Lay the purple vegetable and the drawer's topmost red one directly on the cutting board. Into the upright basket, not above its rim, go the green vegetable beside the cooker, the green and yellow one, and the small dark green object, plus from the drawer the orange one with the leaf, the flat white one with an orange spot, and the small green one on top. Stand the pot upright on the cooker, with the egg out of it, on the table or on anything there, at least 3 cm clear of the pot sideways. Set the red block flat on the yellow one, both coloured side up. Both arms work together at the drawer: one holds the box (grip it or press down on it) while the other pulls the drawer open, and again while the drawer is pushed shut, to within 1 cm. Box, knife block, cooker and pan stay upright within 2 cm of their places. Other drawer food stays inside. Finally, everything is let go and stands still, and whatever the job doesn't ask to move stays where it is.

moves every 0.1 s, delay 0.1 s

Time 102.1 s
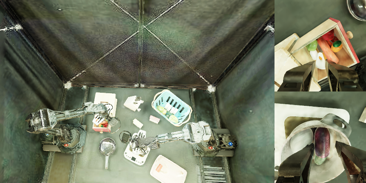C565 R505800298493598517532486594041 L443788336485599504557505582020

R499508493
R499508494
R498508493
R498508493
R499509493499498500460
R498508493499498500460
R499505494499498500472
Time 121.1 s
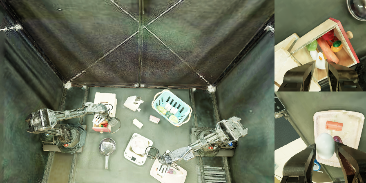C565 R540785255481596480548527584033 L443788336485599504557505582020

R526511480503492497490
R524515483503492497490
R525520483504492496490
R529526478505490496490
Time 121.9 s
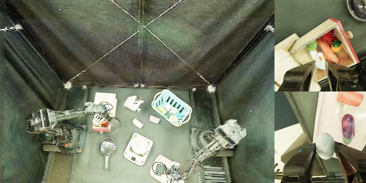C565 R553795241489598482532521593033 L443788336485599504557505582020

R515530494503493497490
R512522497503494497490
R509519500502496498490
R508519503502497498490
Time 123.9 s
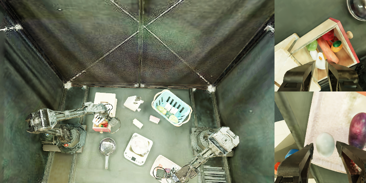C565 R557810239494599484524517596043 L443788336485599504557505582020

hold
hold
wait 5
R499486502501500501500
R498472503
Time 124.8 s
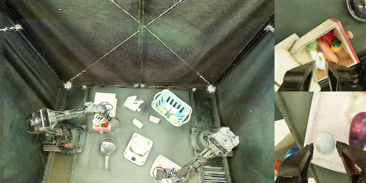C565 R558810239495599485523516596043 L443788336485599504557505582020

R482459511504500505500
R466453517506500510500
R458459521507500511500
R458468520506500509500
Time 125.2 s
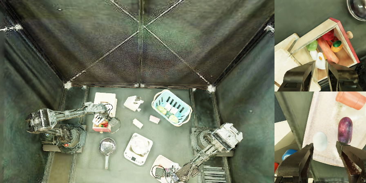C565 R551798245489599493521510597043 L443788336485599504557505582020

R460474519506500508500
R470481513504500507500
R470484512504500507500
R466484514505499507500
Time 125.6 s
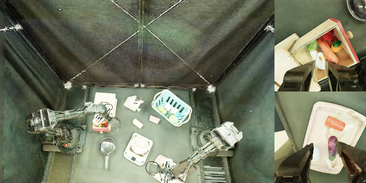C565 R540792250482598499520505598043 L443788336485599504557505582020

R460483519506499507500
R469486514504500506500
R469487514504500506491
R465486515505499507491
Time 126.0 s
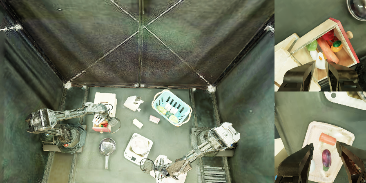C565 R530788256476597505519500598040 L443788336485599504557505582020

R460485520506500507494
R469487515505500506500
R469488514505500506500
R465487516505499507500
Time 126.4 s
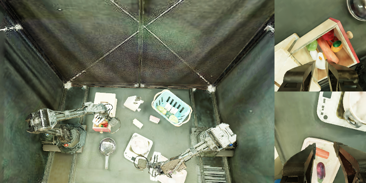C565 R520786262471595512518494598034 L443788336485599504557505582020

R459486520506499508500
R469488516505500506500
R469488515505500506500
R464486516506500507500
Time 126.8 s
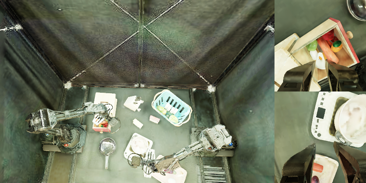C565 R510784267466592518517488598034 L443788336485599504557505582020

R459486521506500507500
R469488515504500506500
R469488516505500507500
R464486516506499507500
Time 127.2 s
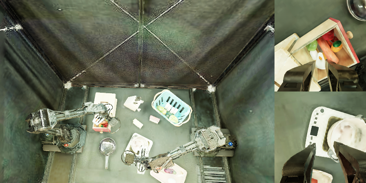C565 R499783273461589524517482597034 L443788336485599504557505582020

R459485521507500508500
R469486517505500507500
R469487517505500507500
R464487517506499507500
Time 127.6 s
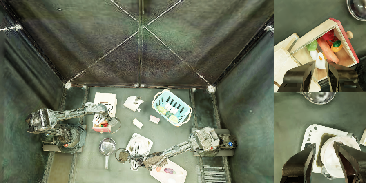C565 R489782279457585530517475595034 L443788336485599504557505582020

R459486521506500508500
R469486517505501507500
R469487517505500507500
R465487518506499507500
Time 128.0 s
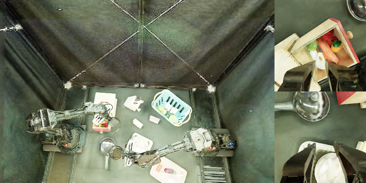C565 R479781285452580535518469593034 L443788336485599504557505582020

R460487521507500508500
R470486518505501507500
R470487517505500507500
R467487518506500508500
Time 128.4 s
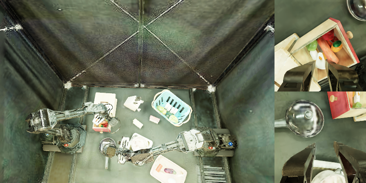C565 R468781291448575541519463591034 L443788336485599504557505582020

R465489519506500508500
R469487519505500507500
R475488515504500507500
R479489512503501506500
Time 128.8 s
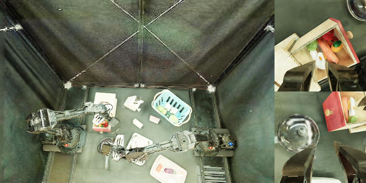C565 R459783297445570546519458589034 L443788336485599504557505582020

R483489509502501506500
R486488507502500505500
R487486508502500505500
R488486507501500505500
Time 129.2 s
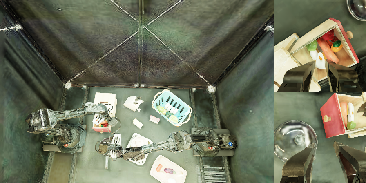C565 R455785299444568547520456587034 L443788336485599504557505582020

R489486507501500505500
R489486506501500505500
R489486505501501505500
R491484504500501505500
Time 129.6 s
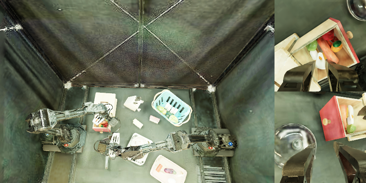C565 R453786301443567548520455587034 L443788336485599504557505582020

R494483503500501505500
R495482503500500505500
R496483503500500504500
R497483502500501504500
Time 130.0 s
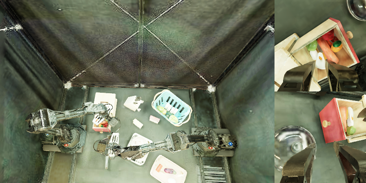C565 R452786301443566548520454587034 L443788336485599504557505582020

R497483502499501504500
R497484502499501504500
R497484502499501504500
R497485501500500503500
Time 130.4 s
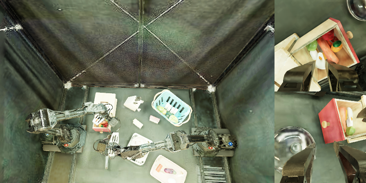C565 R452785302442565549522455586034 L443788336485599504557505582020

R498489500
R499493498
R500496499
R500498498
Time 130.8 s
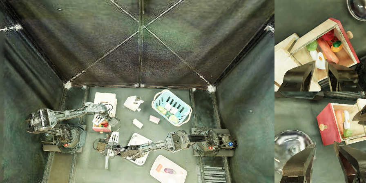C565 R451783302441564549523455587034 L443788336485599504557505582020

hold
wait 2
L499506500
L499512500
L496517500
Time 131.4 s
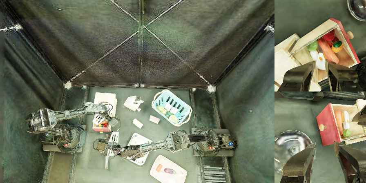C565 R451782302441564549522455586034 L443789336485599504557505582020

L495517500
L495515500
L496510500
L496509501
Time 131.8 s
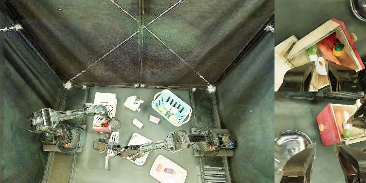C565 R451782302441564549522455586034 L443794336486599504557505582020

L496509501
L496510501
L496511500
L495509500
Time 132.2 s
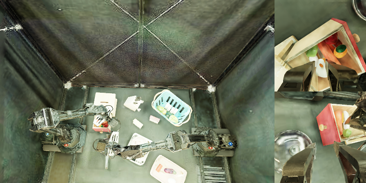C565 R451782302441564549522455586034 L442796336486599504557505582020

L495506500
L496504500
L497503500
L497503500
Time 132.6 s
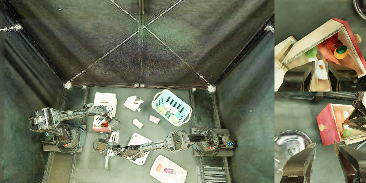C565 R451782302441564549522455586034 L442797336486599504557505582020

L497503500
L497502500
L499500500501499500480
L499501500500500500480
L500501500500500500484
